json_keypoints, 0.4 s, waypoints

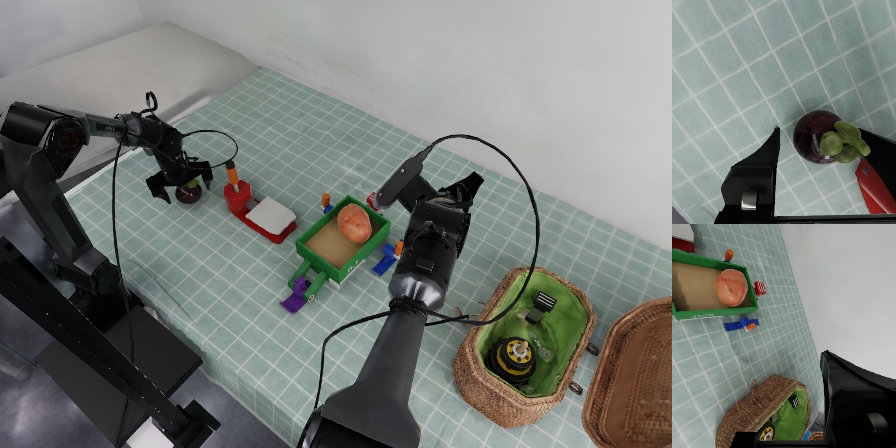R 403 -188 288, 74 21 -65, 68 -28 68, 0. L 292 406 34, 14 19 -97, 87 -50 3, 91. Camera -67 -331 826, 49 38 -79, 61 -79 -1
{"right": {"points": [314.8, -213.2, 365.7, 396.2, -185.5, 281.5, 409.8, -191.1, 295.1]}, "left": {"points": [275.4, 384.2, 150.5, 339.8, 378.9, 35.2, 243.9, 434.0, 32.2]}}

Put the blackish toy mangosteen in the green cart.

{"right": {"points": [314.8, -213.0, 365.8, 396.3, -185.3, 281.6, 409.8, -190.9, 295.2]}, "left": {"points": [275.4, 383.9, 153.1, 323.7, 387.6, 37.4, 260.1, 424.6, 35.4]}}
